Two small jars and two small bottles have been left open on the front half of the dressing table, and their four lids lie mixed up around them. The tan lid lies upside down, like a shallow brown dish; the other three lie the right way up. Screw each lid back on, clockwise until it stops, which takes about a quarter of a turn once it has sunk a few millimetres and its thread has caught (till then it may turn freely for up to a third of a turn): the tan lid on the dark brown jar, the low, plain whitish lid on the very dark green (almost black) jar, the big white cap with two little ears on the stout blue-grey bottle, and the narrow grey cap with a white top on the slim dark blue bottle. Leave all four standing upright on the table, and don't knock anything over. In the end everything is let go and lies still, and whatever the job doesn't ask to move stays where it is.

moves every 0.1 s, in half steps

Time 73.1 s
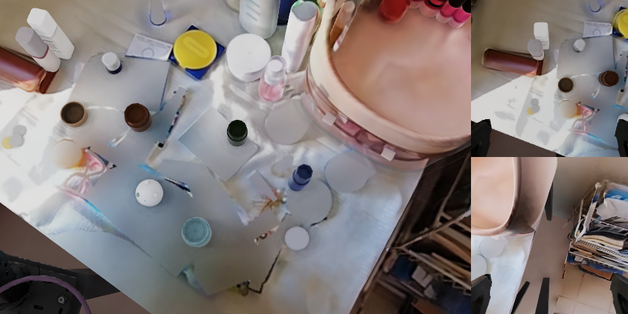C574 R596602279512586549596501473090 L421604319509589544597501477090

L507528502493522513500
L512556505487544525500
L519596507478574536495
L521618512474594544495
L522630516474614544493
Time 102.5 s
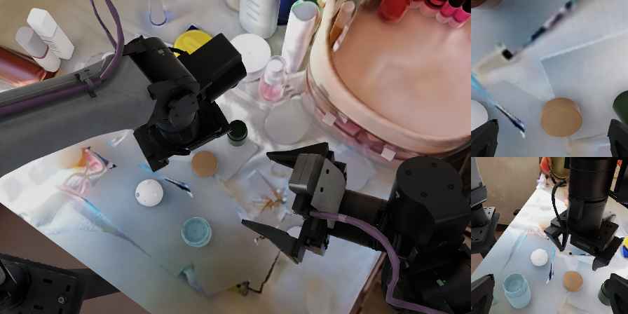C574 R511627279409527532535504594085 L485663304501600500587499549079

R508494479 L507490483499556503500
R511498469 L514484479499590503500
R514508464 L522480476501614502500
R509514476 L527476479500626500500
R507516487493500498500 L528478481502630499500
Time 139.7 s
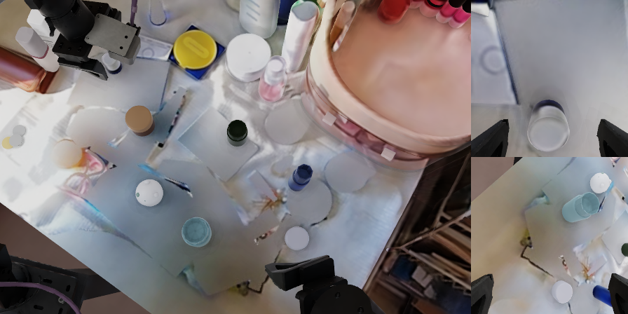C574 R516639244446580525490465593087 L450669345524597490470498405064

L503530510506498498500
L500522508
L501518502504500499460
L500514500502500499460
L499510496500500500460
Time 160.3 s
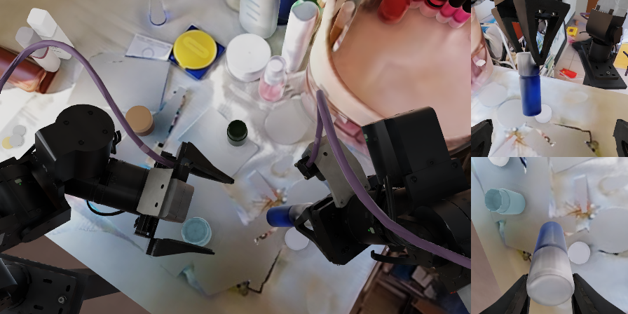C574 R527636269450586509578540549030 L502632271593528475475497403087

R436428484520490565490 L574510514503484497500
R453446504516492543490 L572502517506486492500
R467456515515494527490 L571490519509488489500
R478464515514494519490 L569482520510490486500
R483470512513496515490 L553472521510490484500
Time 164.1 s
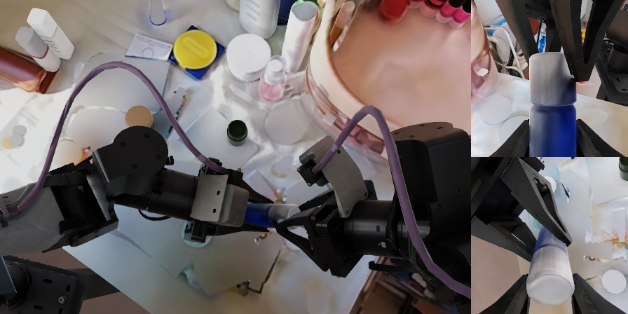C574 R520629269431571513566553554030 L516635271595527481480499402029

R499494498 L500502500500498500471
R499494498 L500502500500498500472
R499494498 L499502503500498500472
R499494498489512504490
R499494498475526506490
R499494498464536507490
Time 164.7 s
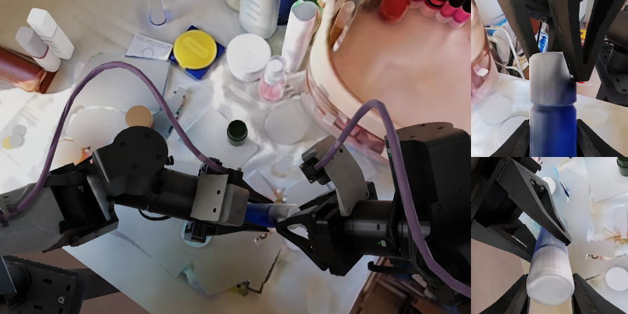C574 R520629269431571514567555549030 L516635271595526481481499402029

R499496498457542509490
R499496498453546511490
R500496500451550509490
R497496499449552510490
R500496500445556511490
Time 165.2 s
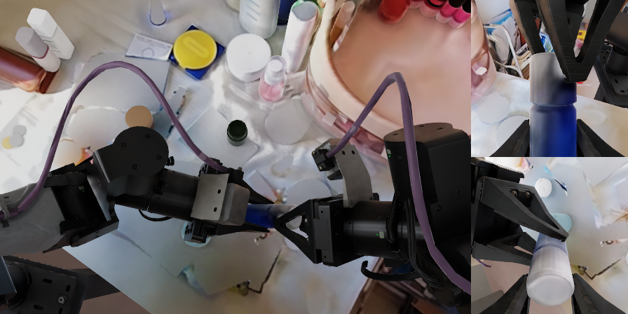C574 R520629269431571513572566520030 L516635271594526481481497402029

R500496500445558511490
R501496502443560512490
R500500500500500500490 L500500500500500500490
R500500500500500500490
hold
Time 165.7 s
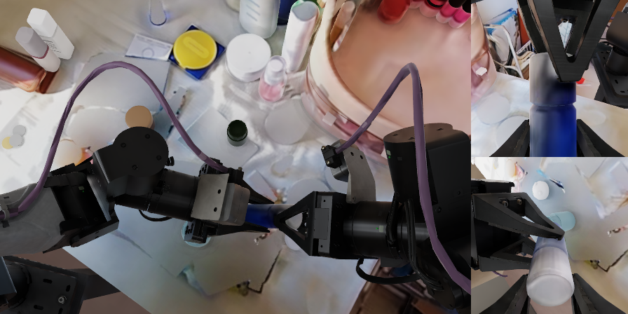C574 R520629269431571514572569498030 L516635271595526481481497402029

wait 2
R499500498510488497490
R499500498522478495490
R499500498506492498490
R501502497490508501490 L499502496
R501502496475522506490 L498502494492502502490
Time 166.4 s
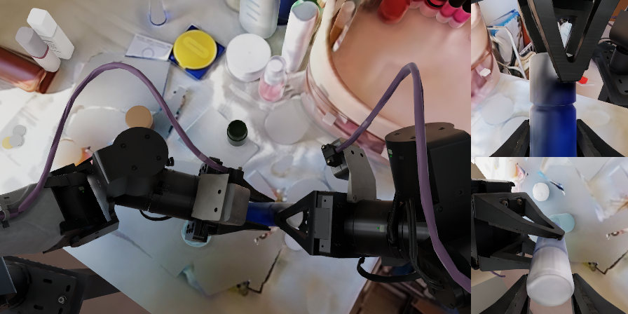C574 R520628270431571515572569500030 L517634271595526482482499402029

R501502496463536508490 L498502494494502502490
R499502496452546509490
R500502500445556511490
R500500500500500500490 L500500500500500500490
R500500500500500500490 L500500500500500500490
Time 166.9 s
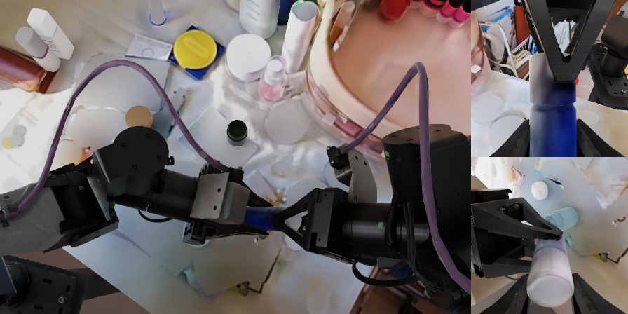C574 R519628269431571513569570484030 L516635270594526478480492402029

hold
hold
hold
L499500498498500501540
L499500498498500501540
L499500498498500501540
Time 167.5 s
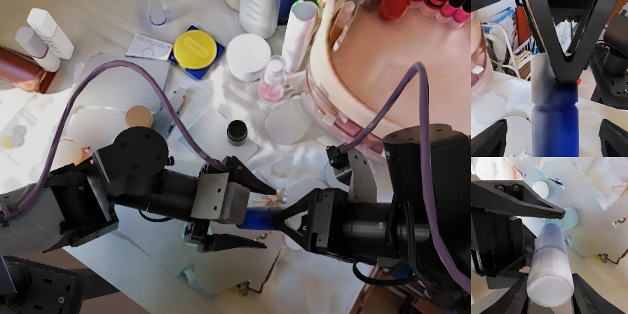C574 R519628269431571514569570485030 L516635271594526480480494402069

L499500498498500501522
L499502498496500501517
L499500498496502501507
hold
hold
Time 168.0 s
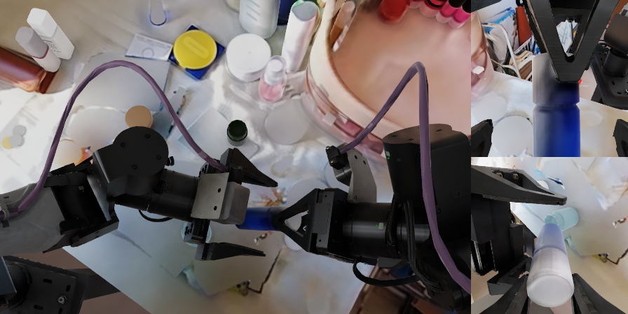C574 R519628269431571513570570486030 L516635271594526480481494402087

hold
R518486498501500497490 L473494502
R535472497503498495490 L448488508
R546496525510480465490 L403484512
R542524552519460435490 L372488505
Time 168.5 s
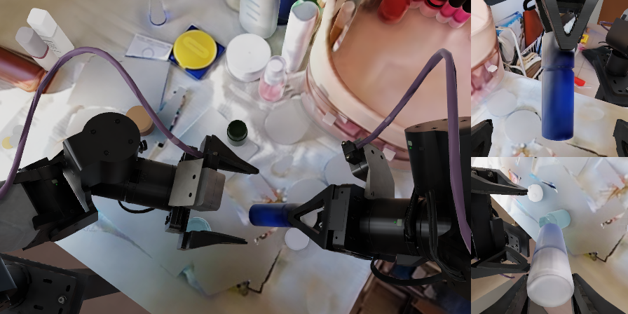C574 R524626271436576514575565490030 L507631275596524483484496401087

R535572571518442412490 L350508495497506505500
R537606570512434400490 L342526483496510508500
R541610565509434403490 L358540469492514509500
R546600565507436408490 L377544461488518510500
R544592553504448425490 L403542451483522507500
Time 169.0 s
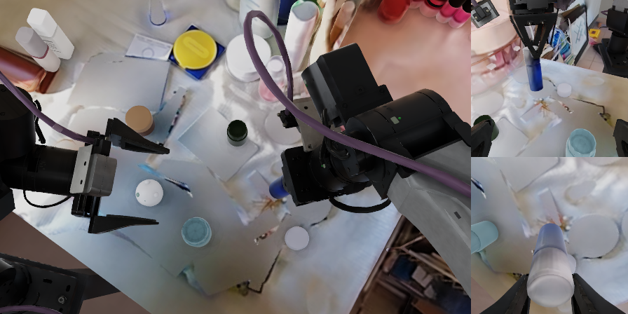C574 R526643284475597502594524524030 L482630280596525490489503401087

R540586540502458441490 L419532450483520505500
R534576521500474460490 L437510453487518498500
R521566514503486476490 L446500456490516495500
R515546508503494484490 L459496456489514493500
R511532503501496489490 L468490460491512492500
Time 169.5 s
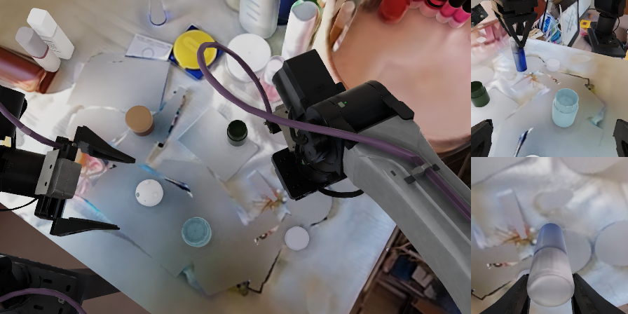C574 R530656288496600500591504541030 L468637279594531485485498401087

R507520502499498490490 L484482461493510492500
R506518500499498490490 L492478469493508490500
R508518498497500490490 L499478475491504490500
R507518496497500490490 L500478481487502492500
R507518496497500490490 L502478485487500493500
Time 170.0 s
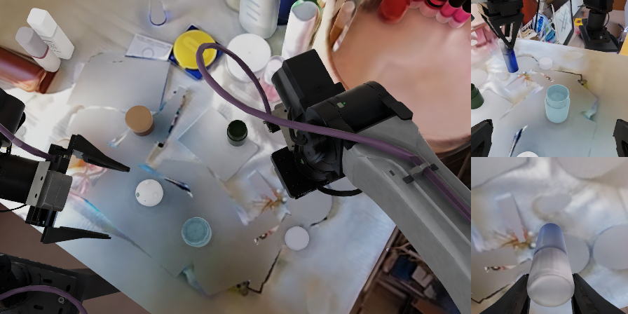C574 R530657289496600501591503541030 L466638276593530481480502402087

R509518495497500490490 L502478487486500494500
R509518495495500491490 L503478489486498494500
R508518493495500491490 L503480489486498494500
R508518493495500491490 L502480487486498494500
R508516493495500491490 L502482487486500494500
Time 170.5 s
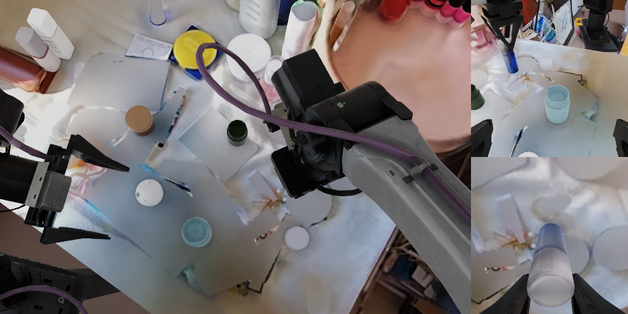C574 R530657289496600501591503541030 L466637276593530481480502402087

R508518493495500491490 L503482489485500492500
R508518493495500491490 L503482489483500493500
R508518493495500491490 L503482489483498493500
R508516493495500491490 L502480487486498494500
R508518493495500491490 L502480487486498494500
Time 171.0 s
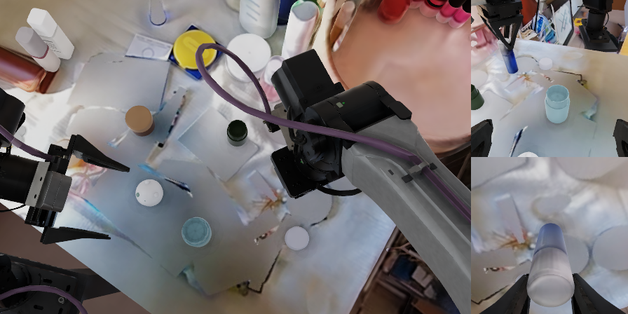C574 R530657289496600501591503541030 L466637276593530481479503402087

R508514493495500491490 L503480489486498494500
R506512494498500492490 L503482489484498495500
R506512494498500492490 L503484489484498495500
R506510494496500493490 L503482489484498495500
R506510494496500493490 L503484489484500495500
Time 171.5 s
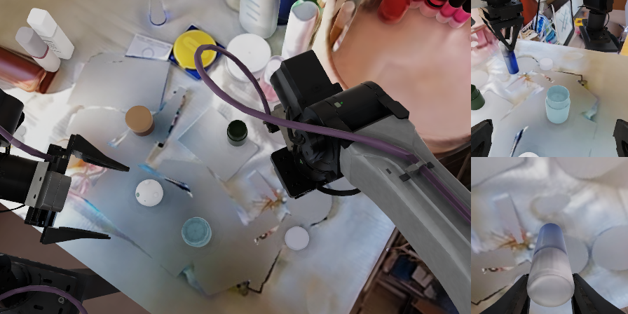C574 R530657289497600501591502542030 L466637276593530481480502402087

R506510494496500493490 L502484487486500494500
R506510494496500495490 L502482487486500494500
R506510494496500495490 L502482487486500494500
R506510494496500495490 L502482487486500494500
R506510494496500495490 L502482487484498495500
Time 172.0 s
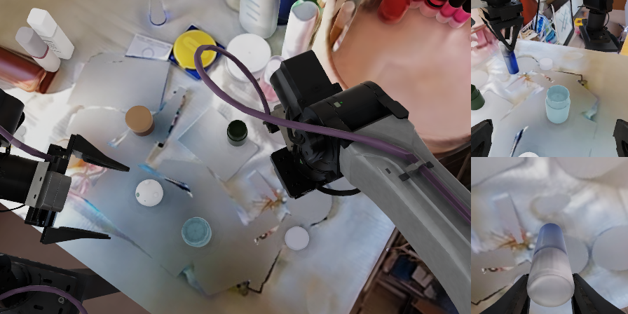C574 R530657289497600501591502542030 L466637276593530481480503402087

R506510494496500495532 L502482487484498495500
R506510494496500495532 L502482487484498495500
R506508494498500494527 L502482487484500495500
R505506494 L502484487484500495500
R503504495 L502484487484500495500
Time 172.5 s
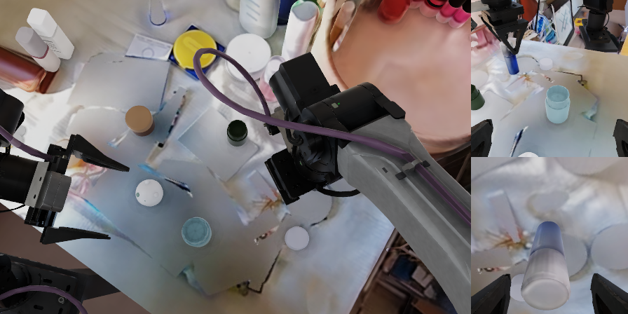C574 R531659289499600500591501542060 L466637276593530481480502402087

L502482487484498495500
R501472497 L502482487486500494500
R499442498 L502482487486500494500
R499428469500462500500 L502482487484500495500
R497426444503424501500 L502482487484498495500
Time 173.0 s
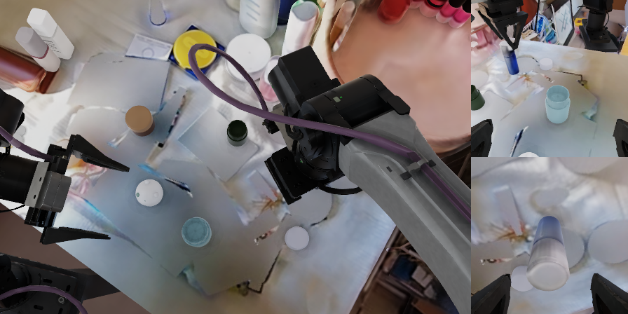C574 R531654288500600499587500549060 L466637276593530481480503402087

R498458408500386500506 L503482489484498495500
R502486392500366500506 L503482489484498495500
R503530396499364498506 L503484489484500495500
R500558414501368502500 L503484489486500494500
R493564458506408506500 L503484489486500494500
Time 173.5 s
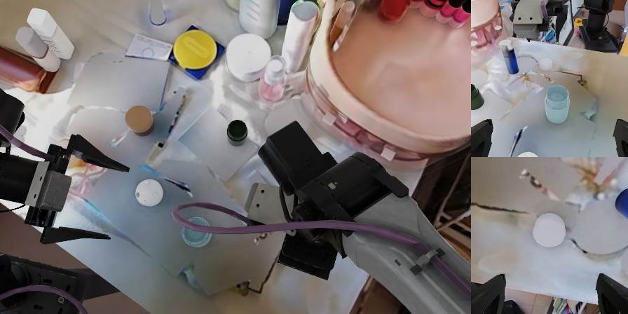C574 R532659265504600493529505596068 L466637276593530481480502402087

R488560495509446510500 L503482489486500494500
R484530522514474510500 L503482489486500494500
R483510524514488510500 L503482489486498494500
R487500519509494508500 L502482487486498494500
R492500509506498505500 L503482489486500494500
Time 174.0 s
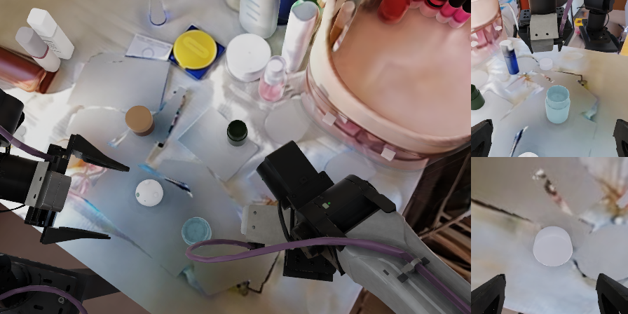C574 R531665266501600498512501599068 L466637276593530481480502402087

R495498504 L502482487486500494500
R497498503 L502484487484500495500
R496496501 L502482487486500494500
R496496501 L502482487486498494500
R496496501 L502482487484498495500
R496496501 L502482487484498495500
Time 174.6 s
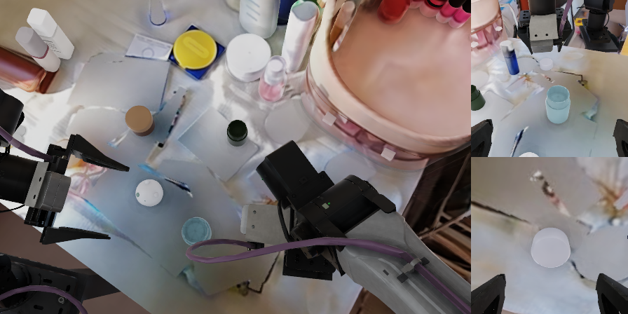C574 R531665266501600499512501599068 L466637276593530482480503402087

R496496501 L502484487483500493500
R496496501 L502484487484500495500
R496496501 L502484487484500495500
R496496501 L502482487484498495500
L502482487486498494500
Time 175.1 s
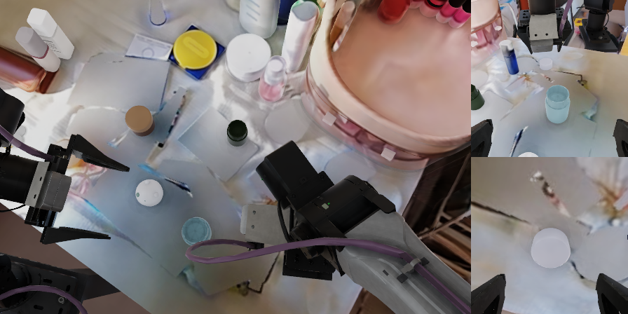C574 R531665266501600499512501599068 L466637276593530481480502402087

L502482487486498494500
L502482487484500495500
L502484487484500495500
L502484487484498495500
L503484489484498495500
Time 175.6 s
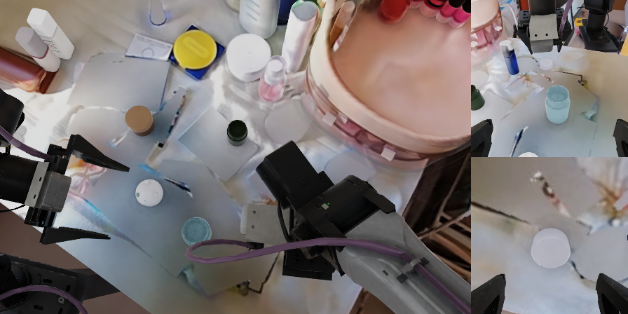C574 R531665266501600499512501599068 L466637276593530481480503402087

L503484489484498495500
L502484487484500495500
L502484487484500495500
L502484487484500495500
L502484487484500495500
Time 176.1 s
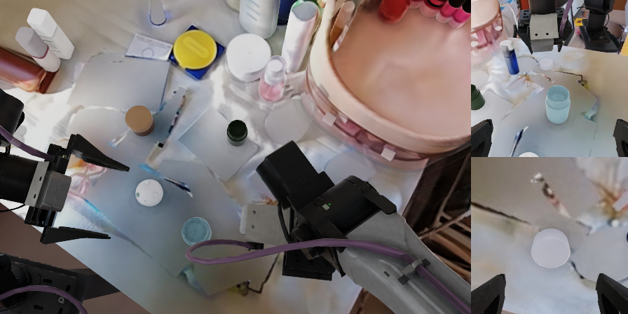C574 R531665266501600499512501599068 L466637276593530481480502402087

L502482487486500494500
L502482487484500495500
R496516501 L502482487484498495500
R494532500 L502482487484498495500
R495548497 L502482487484500495500
R500562494 L502484487486500494500
R504562492492502496500 L502484487484500495500
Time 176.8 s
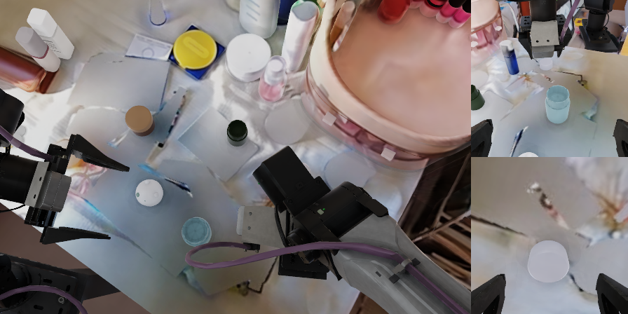C574 R530669266499600501511499599068 L466637276593530481480502402087

R503556495495502497500 L502482487484498495500
R503542497 L502482487484498495500
R505536494 L502484487484500495500
R506530494495502497460 L502484487486500494500
R508526491494502495460 L502484487484500495500
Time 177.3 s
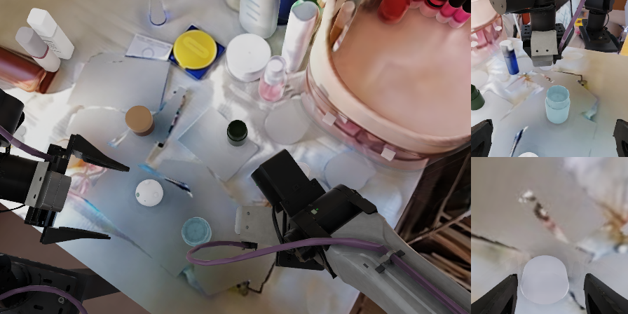C574 R529673267498600502511498599043 L466637276593530481480502402087

R511524488492502494460 L502484487484498495500
R511522488492502494464 L502482487484498495500
R513522488492502494464 L502482487486500494500
R511520488494502494464 L502484487486500494500
R509492489494500494490 L502484487484500495500
R505464490494498494490 L502484487484498495500
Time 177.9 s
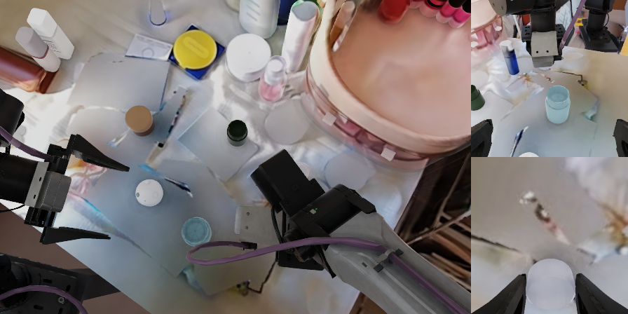C574 R529673267498600501510499599036 L466637276593530481480503402087

R462438506494470495490 L503484489484498495500
R417418524499442496490 L502484487484498495500
R398420555499416496490 L502484487484500495500
R408444573494404489490 L502484487484500495500
R445468593490404482490 L502484487484500495500
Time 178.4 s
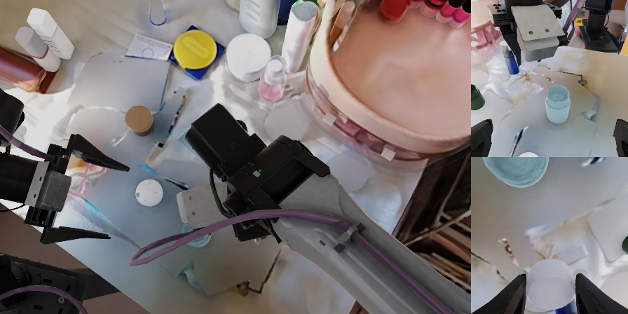C574 R507655281493600507472491595036 L466637276593530481480502402087

R468474604492404482490 L502482487486500494500
R494480609492412482490 L502482487486500494500
R512486610490420482490 L502482487484498495500
R526522588486434481490 L502482487484498495500
R535554571483444478490 L502482487484498495500
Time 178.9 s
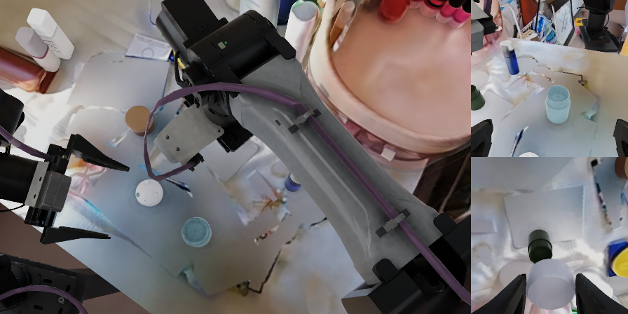C574 R500646306492599510434487574036 L466637276593530481480503402087

R540588527476460478490 L502484487484500495500
R539600504477474480490 L502484487484500495500
R534578487481484485490 L502484487484500495500
R524554488486490490490 L502482487484500495500
R515538495491494492490 L502482487484500495500
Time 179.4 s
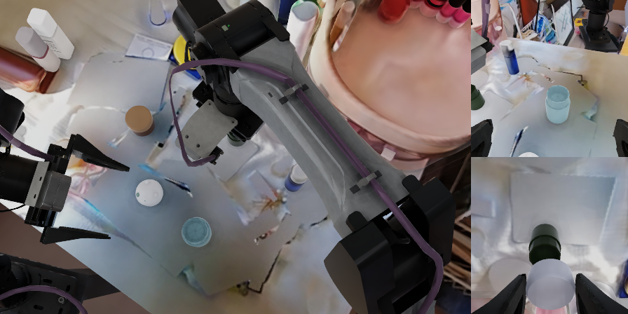C574 R505656311498600502423497563036 L466637276593530481480502402087

R514534498492498494490 L502482487484498495500
R516534497491498492490 L502482487486498494500
R515534495491498492490 L502482487486498494500
R515534495491498492490 L502484487486500494500
R515534495491500492490 L502484487484500495500
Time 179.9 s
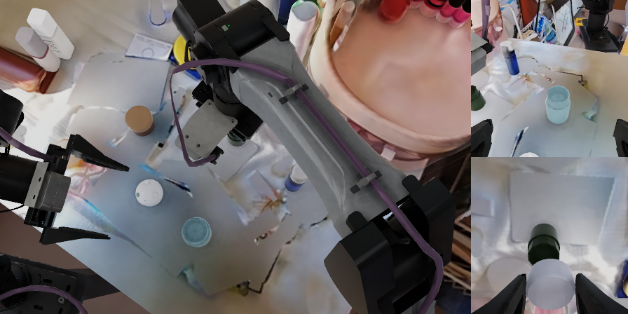C574 R505656311498600502422497563036 L466637276593530481480503402087

R515534495491500492490 L503484489484500495500
R515534495491500492490 L502484487484498495500
R515534495491500492490 L502484487484498495500
R515534495491500492490 L502484487484500495500
R515532495492500494490 L502484487484500495500
R513526494494500494490 L502484487484500495500
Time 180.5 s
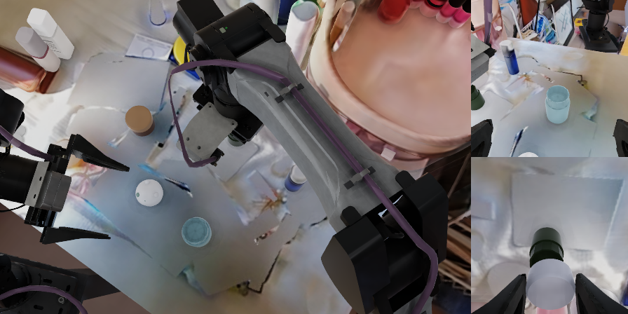C574 R505659310500600500422500563036 L466637276593530481480502402087

R510514497 L502484487486498494500
R507506502 L502482487486498494500
R505504503 L502484487486500494500
R505504503 L502484487484500495500
R505504503 L502484487483500493500
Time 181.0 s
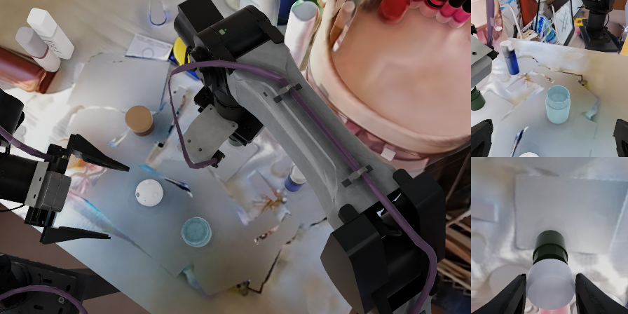C574 R506660310500600499422501563036 L466637276593530481480503402087

R505504503 L502484487484500495500
R505502503 L502482487484498495500
R505502503 L502482487484498495500
R505502503 L502482487484498495500
R505500503 L502484487484498495500
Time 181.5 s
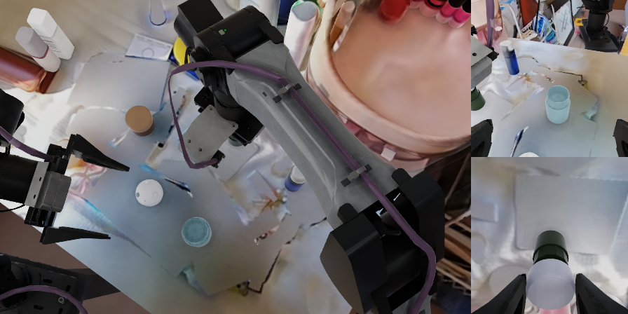C574 R506660310501600499422501563036 L466637276593530481480503402087

R505500503 L502484487484498495500
R500498500500498500490 L502484487484500495500
R495496497 L502484487484500495500
R490494495 L502484487484500495500
R489492493503498501490 L502484487484500495500
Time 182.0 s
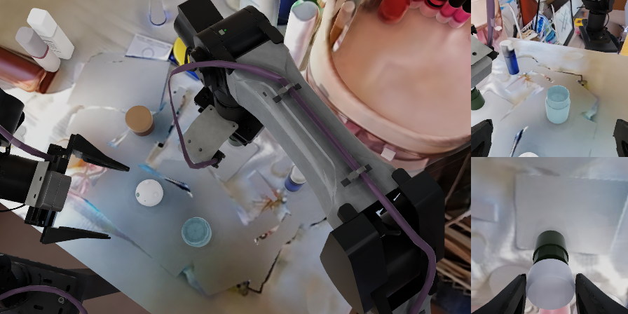C574 R506660310501600499422501562036 L466637276593530481480502402087

R492498494 L502482487486498494500
R492504494 L502482487484498495500
R492506496 L502482487486498494500
R491504499 L502484487484500495500
R491504499 L502484487484500495500
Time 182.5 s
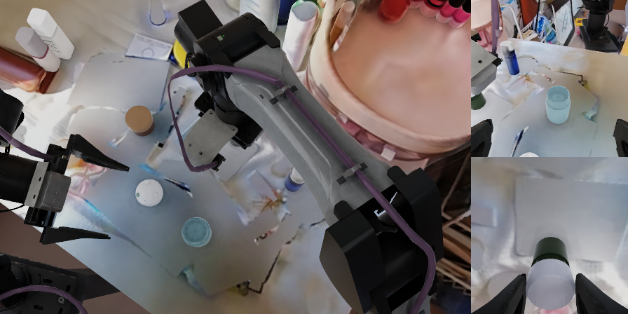C574 R506663309501600498422502562036 L466637276593530482480503402087

R491506499 L502484487484500495500
R491506499503498501490 L502484487484500495500
R500500500500500500490 L502484487484500495500
L502484487484498495500
L502482487484498495500
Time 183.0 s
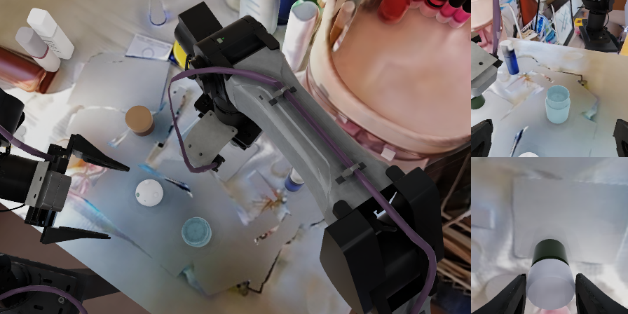C574 R505664309501600498422502562036 L466637276593530481480502402087

L502482487486500494500
L502484487486500494500
L502484487484500495500
L502484487484498495500
R500500500500534500490 L502484487484498495500
R500500500500570500490 L502484487484498495500
R500500500500600500490 L502484487484500495500
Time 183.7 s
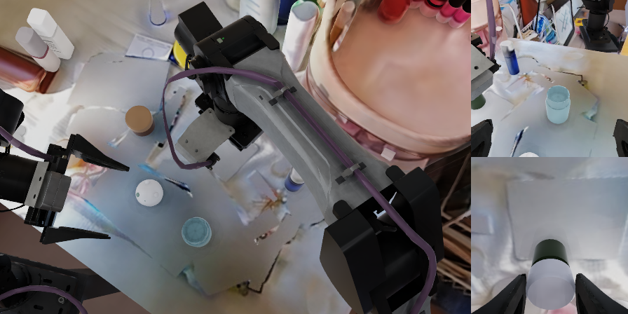C574 R505664309501600498432502574036 L466637276593530481480503402087

R500500500500616500490 L502484487484500495500
R500500500500590500514 L502484487484500495500
R500500500500558500514 L502484487484498495500
R500500500500532500513 L502484487484500495500
R500500500500518500500 L502484487486500494500
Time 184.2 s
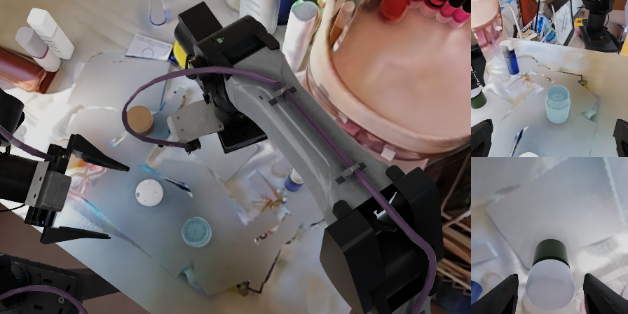C574 R505664309500600498467502594049 L466637276593530481480502402087

R500500500500512500500 L502482487486500494500
R500500500500508500500 L502482487484498495500
L502482487484498495500
L502482487484498495500
L502484487484500495500
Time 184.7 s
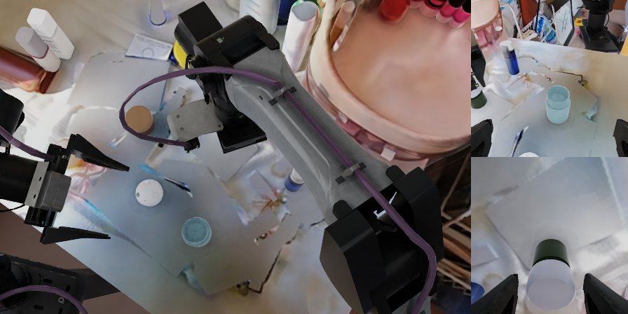C574 R505664309500600498469502595049 L466637276593530481480503402087

L502484487484500495500
L502484487484500495500
L502482487484498495500
L502482487486498494500
L502482487486500494500
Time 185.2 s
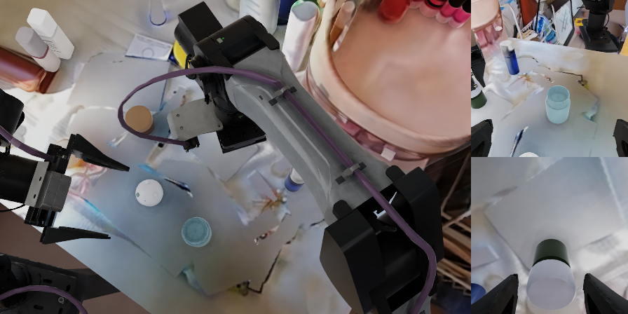C574 R505664309500600498471502596049 L466637276593530481480503402087

L502484487484500495500
L502484487484500495500
L502484487484498495500
L502482487484498495500
L502482487484500495500
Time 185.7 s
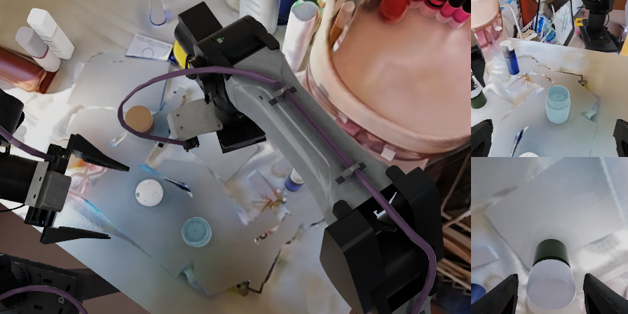C574 R505664309500600498471502596049 L466637276593530481480503402087

L502484487484500495500
L502484487484500495500
L502482487486498494500
L502482487486498494500
L502482487486500494500
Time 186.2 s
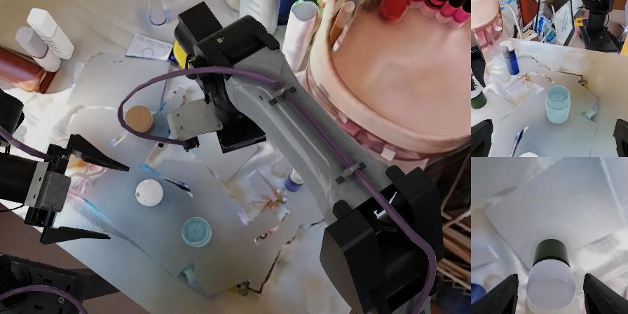C574 R505664309500600498471502596049 L466637276593530481480503402087

L502484487484500495500
L502484487484500495500
L502484487484498495500
L502484487484498495500
L502484487484498495500
L502484487484500495500
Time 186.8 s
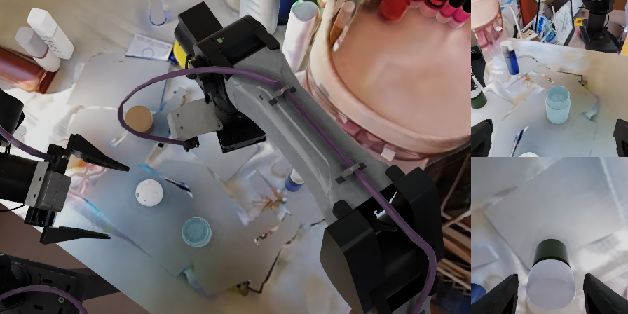C574 R505664309500600498471502596049 L466637276593530481480503402087

L502484487484500495500
R504504501 L502484487484500495500
R509506503503500501500 L502484487484500495500
R512510505 L502484487484500495500
R508504506 L502482487486498494500
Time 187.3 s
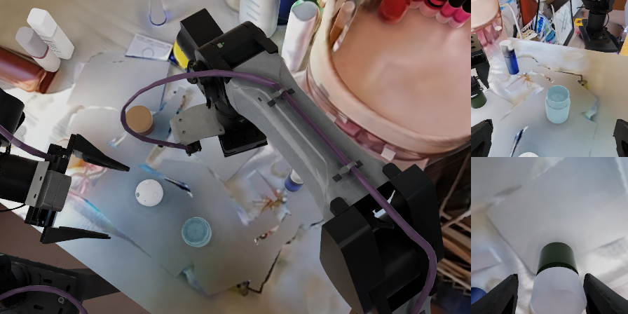C574 R506667308502600497472504596049 L466637276593530481480502402087

R502490512508498504500 L502482487486498494500
R500486513508498504460 L502482487486498494500
R500486508506498505460 L502484487484500495500
R500484506505498503464 L502486487484500495500
R500484506505498503464 L502486487484500495500
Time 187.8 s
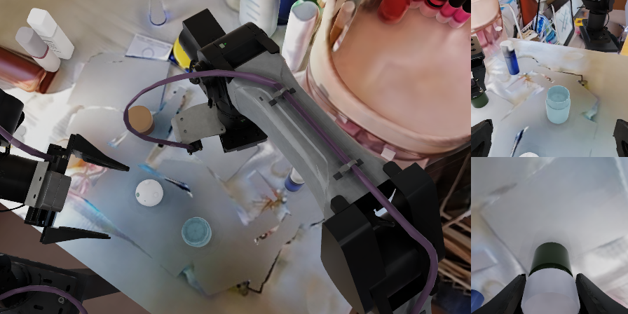C574 R506667308501600497472503596037 L466637276593530481480503402087

R500484506505498503464 L502484487484498495500
R500482506505532503490 L502484487484498495500
R500484506505568503490 L502484487484500495500
R500484506505598503490 L502484487484500495500
R500484506505616503490 L502484487484500495500
